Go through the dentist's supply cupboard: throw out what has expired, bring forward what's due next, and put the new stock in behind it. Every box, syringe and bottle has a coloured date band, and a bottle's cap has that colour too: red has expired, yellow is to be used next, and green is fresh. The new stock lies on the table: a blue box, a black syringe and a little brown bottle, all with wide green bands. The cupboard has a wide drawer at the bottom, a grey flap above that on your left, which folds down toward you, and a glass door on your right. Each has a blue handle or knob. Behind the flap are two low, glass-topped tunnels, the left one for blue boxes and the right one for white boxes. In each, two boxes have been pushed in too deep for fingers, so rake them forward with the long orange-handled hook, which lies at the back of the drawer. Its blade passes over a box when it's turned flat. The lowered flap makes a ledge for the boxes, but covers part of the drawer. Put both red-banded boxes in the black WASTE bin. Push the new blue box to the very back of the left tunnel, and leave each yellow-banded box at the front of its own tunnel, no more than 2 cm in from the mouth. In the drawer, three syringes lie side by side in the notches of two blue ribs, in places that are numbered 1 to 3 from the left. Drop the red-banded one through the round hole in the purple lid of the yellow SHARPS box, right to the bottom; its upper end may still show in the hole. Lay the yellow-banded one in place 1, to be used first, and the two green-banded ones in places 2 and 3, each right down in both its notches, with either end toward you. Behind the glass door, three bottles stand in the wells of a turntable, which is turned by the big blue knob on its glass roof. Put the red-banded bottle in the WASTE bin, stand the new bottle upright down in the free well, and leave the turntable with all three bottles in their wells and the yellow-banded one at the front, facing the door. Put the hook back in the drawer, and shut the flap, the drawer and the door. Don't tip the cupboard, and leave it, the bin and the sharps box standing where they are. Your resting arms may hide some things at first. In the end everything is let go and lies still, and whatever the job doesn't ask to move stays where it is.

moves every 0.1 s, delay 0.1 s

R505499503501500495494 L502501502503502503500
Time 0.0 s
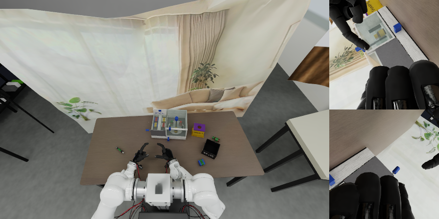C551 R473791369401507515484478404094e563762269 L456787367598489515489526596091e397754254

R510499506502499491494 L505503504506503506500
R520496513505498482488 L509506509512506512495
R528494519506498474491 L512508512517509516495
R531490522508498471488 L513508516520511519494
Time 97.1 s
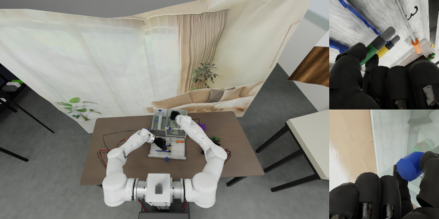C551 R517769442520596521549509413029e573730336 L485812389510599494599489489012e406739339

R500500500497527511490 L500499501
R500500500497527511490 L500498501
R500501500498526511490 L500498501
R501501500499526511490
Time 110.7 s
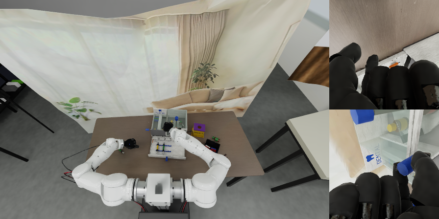C551 R500770415512595529555518419016e580738324 L415807389506600500587495549021e366724308

L433507497499479503500
L432508496499479504500
L436507496499480503500
L453506496499486502500
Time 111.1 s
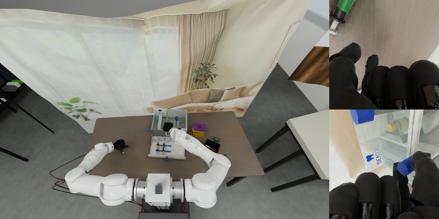C551 R500770415512595529555518419016e580738324 L389809389503600500569498572021e362719301

L468505498500491502500
L486502500500496501500
L493501499
L498500499
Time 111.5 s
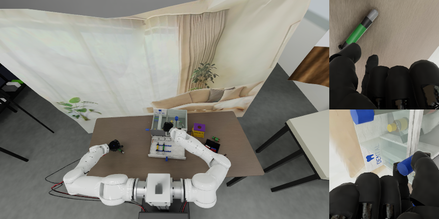C551 R500770415512595529555518419016e580738324 L379811388501600500561499580021e361718299

hold
hold
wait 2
L499504500
L500507500
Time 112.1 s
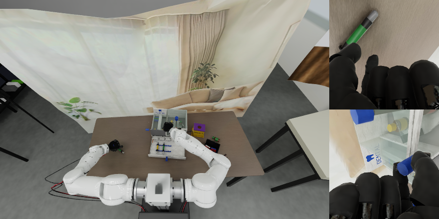C551 R500770415512595529555518419016e580738324 L378811388500600500560500580021e361718299

L501514500
L502520500
L501524499
L501523500
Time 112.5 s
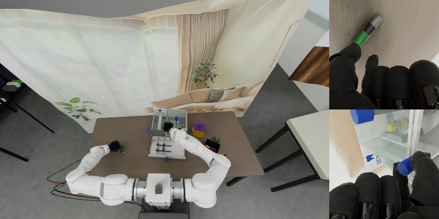C551 R500770415512595529555518419016e580738324 L378816389500600500560500580021e362722300

L500518500
L501513500
L500507500500500500491
L501504500500501500491
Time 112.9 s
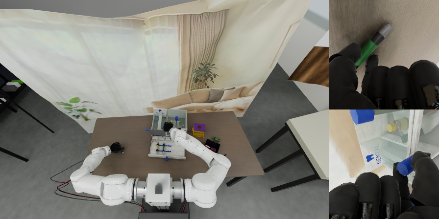C551 R500770415512595529555518419016e580738324 L378823389500600500560500580021e365726302

L501502500500501500482
L502501500500500500487
L502501500500500500492
L502501499500500500493
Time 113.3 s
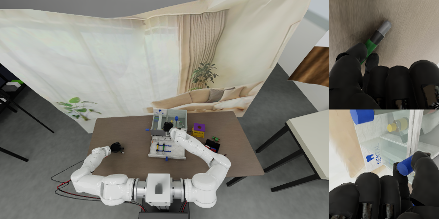C551 R500770415512595529555518419016e580738324 L378823389500600500561500580010e365727303

L501501499500500500494
hold
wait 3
L501495499
L501489499
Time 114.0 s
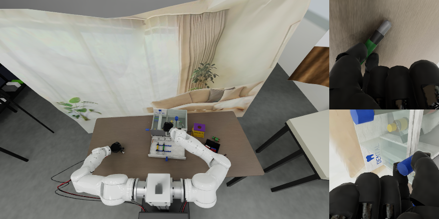C551 R500770415512595529555518419016e580738324 L378823389500600500560500580009e365726302

L510476501500503500494
L520467503501506499494
L538460506502510498494
L549458506502512498494
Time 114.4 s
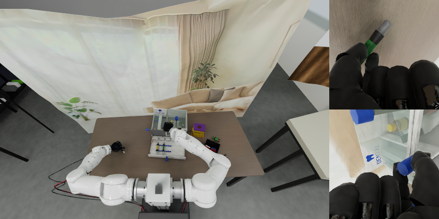C551 R500770415512595529555518419016e580738324 L384815387500600498565501576009e362721300

L558462506502514498494
L560467505502515498494
L563478505501516497494
L564487506502516497494
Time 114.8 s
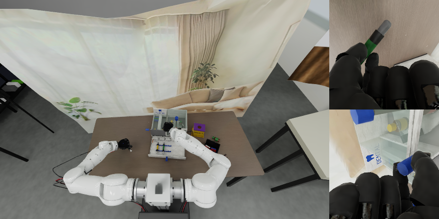C551 R500770415512595529555518419016e580738324 L406803387502600498579500562009e362718301

L566493506502516497494
L567495504501516498494
L568495504501517497494
L568494504501517497494
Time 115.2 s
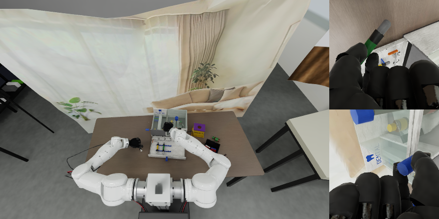C551 R500770415512595529555518419016e580738324 L433801387504600499591497542009e367726309

L565495505501516498494
L563496505501516498494
L563496505500516497494
L564497504500516498494
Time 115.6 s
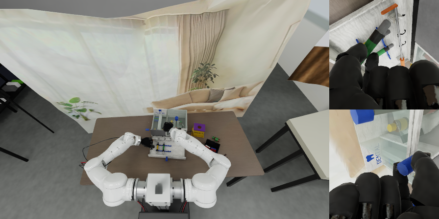C551 R500770415512595529555518419016e580738324 L459800387507600498598493519009e379734322

L564503505501515498495
L562509504501515498495
L556518504500514499495
L551523505500513499495
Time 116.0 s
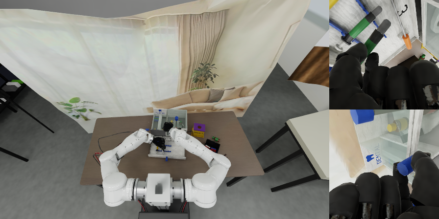C551 R500770415512595529555518419016e580738324 L486803387509599496599490496008e397738335

L535520505500508499496
L521514505500505500500
L507507505
L500500500
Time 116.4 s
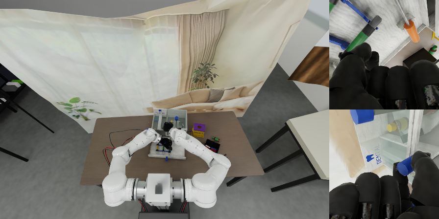C551 R500770415512595529555518419016e580738324 L499810387510599495598489484000e414739342

L500500500
L502500500
L503499501
L500498503
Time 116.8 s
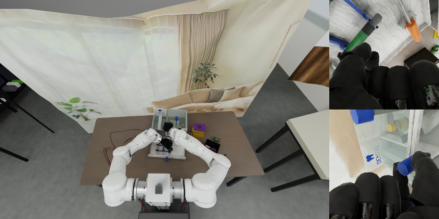C551 R500770415512595529555518419016e580738324 L500811386510599495598490483000e415739342

L500498503
L501498502
L501498502
hold
hold
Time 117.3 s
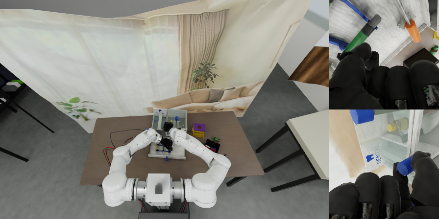C551 R500770415512595529555518419016e580738324 L500811387510599495598490484000e415739342

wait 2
L500500500500500500514
L500501501500498500507
L501502503500495500515
L501503503499494500512
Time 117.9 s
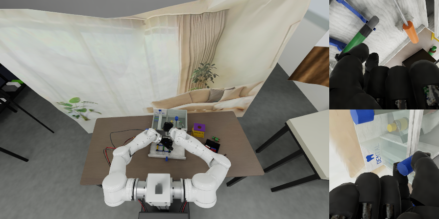C551 R500770415512595529555518419016e580738324 L500810388510599495598489486008e415739342

L500507502499495500514
L499511502500496500509
L499515501500497500505
L500517500
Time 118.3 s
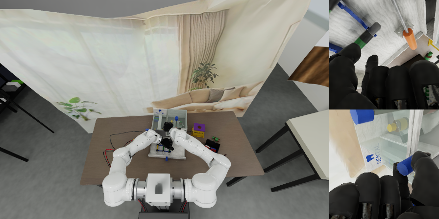C551 R500770415512595529555518419016e580738324 L500813389511599496599489492022e415741341

L499514499
L498511498
L499506499500500501476
L500504499500500501476
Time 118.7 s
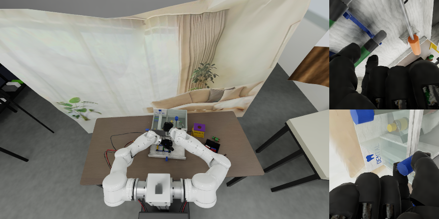C551 R500770415512595529555518419016e580738324 L500817389511599496599489493017e417742340

L501501499500500500491
L500501498500500500491
L500501498500500500491
L501501498
L500501499
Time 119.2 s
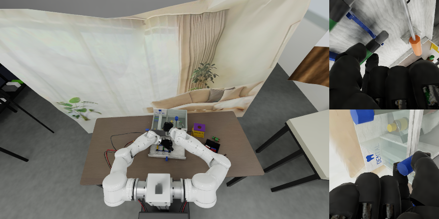C551 R500770415512595529555518419016e580738324 L500818389511599496599489493012e417742340

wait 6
L500500499
L500498499
L500496502
L500494505
L500497507
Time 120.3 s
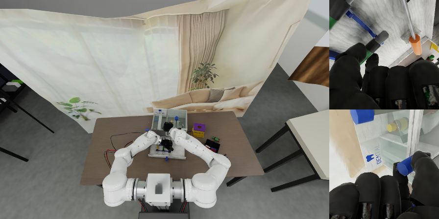C551 R500770415512595529555518419016e580738324 L500817389511599496599489493012e417742340

L499501508
L498502506
L498502504
L499501502501500501515
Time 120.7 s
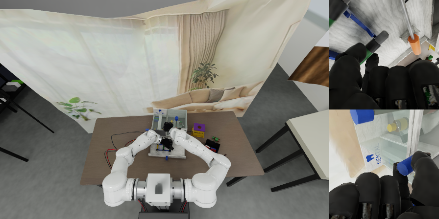C551 R500770415512595529555518419016e580738324 L500817391511599495599489493012e419741341

L499500502501500501515
L499500502500500500511
L499500502
hold
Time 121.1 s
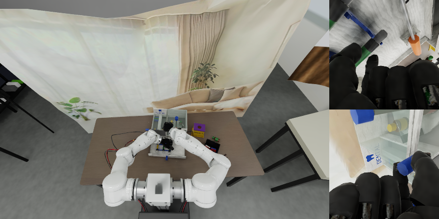C551 R500770415512595529555518419016e580738324 L500817391511599495599489493021e420741341

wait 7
L499500499
hold
L499501499
L499502499
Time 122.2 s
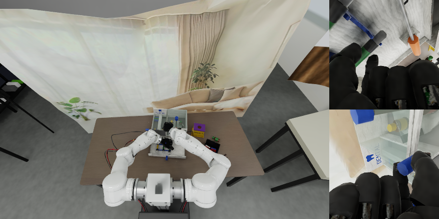C551 R500770415512595529555518419016e580738324 L500817391511599496599489493021e420741341

L499501499500500500478
L499501499500500500478
L499501499500500500492
L500500499500500500492
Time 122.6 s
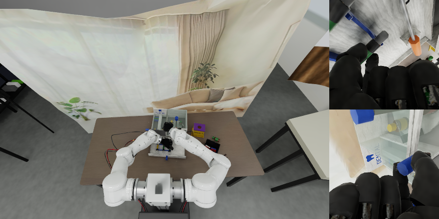C551 R500770415512595529555518419016e580738324 L500817391511599496599489493011e420741341

L500500500500500500492
L500498500
L499496500
L500491500
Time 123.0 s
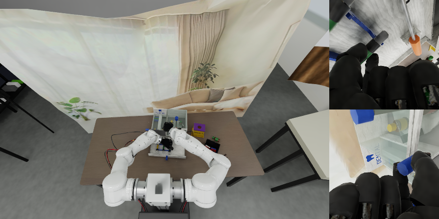C551 R500770415512595529555518419016e580738324 L500817391511599496599489493011e419741341

L501487501
L501487501
L501490501
L501495501
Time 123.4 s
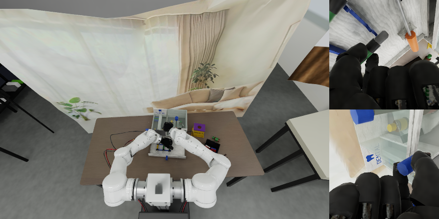C551 R500770415512595529555518419016e580738324 L500814391510599496599489492011e417741341

L501497501
L500498501
L501498501
L501498501
L501498501
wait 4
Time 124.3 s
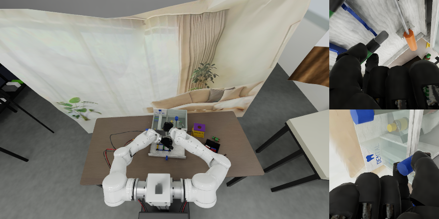C551 R500770415512595529555518419016e580738324 L500813391511599496599489493011e416740341

L500500502
L500501504
L500504505500501500492
L500507505500502501492
L499510503
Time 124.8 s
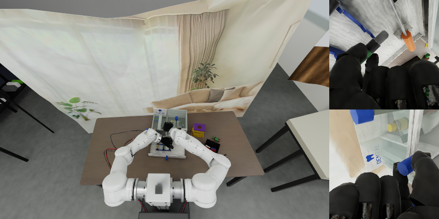C551 R500770415512595529555518419016e580738324 L500813392511599495599488492011e418740342

L499512502
L498511500
L499508499
L499505499500500500516
